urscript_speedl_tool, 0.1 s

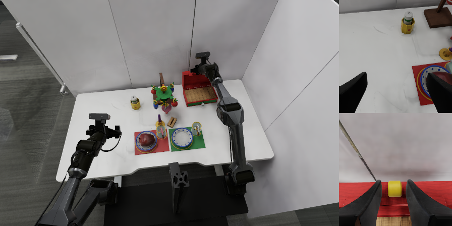R 171 793 848, -14 65 75, 98 0 18, 35. L -293 746 409, 2 70 71, 100 0 -3, 83. Camera 975, -1 84 55, 100 1 0

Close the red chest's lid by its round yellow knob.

speedl(in_tool([0.000, 0.000, 0.000, 0.00, 0.00, 0.00]), a=5) # right
rq_move(164) # right
speedl(in_tool([0.000, 0.000, 0.000, 0.00, 0.00, 0.00]), a=5) # left
rq_move(41) # left
